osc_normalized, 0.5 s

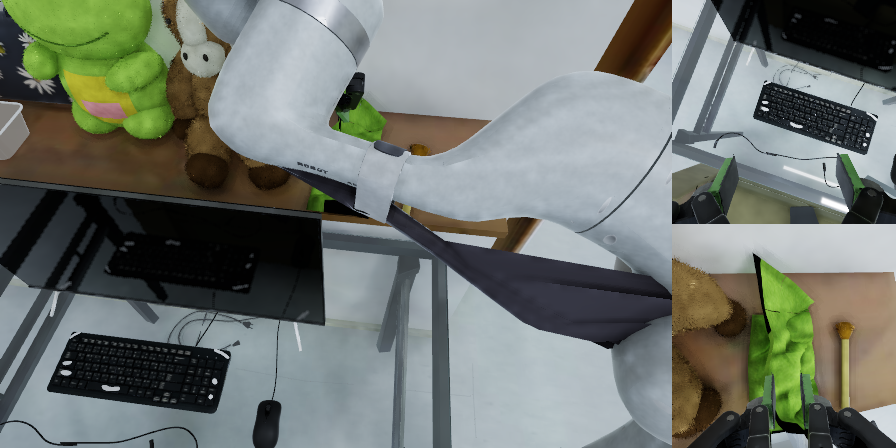R 559 -125 134, 33 -40 -86, -41 -88 25, 26. L 353 442 -5, 47 -1 -88, 0 -100 1, 88. Camera 69 -15 557, 56 -13 -82, -22 -97 0

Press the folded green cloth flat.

[0.000, -0.003, 0.005, 0.000, 0.000, 0.000, 0.41, 0.000, 0.000, 0.000, 0.000, 0.000, 0.000, -1.00]
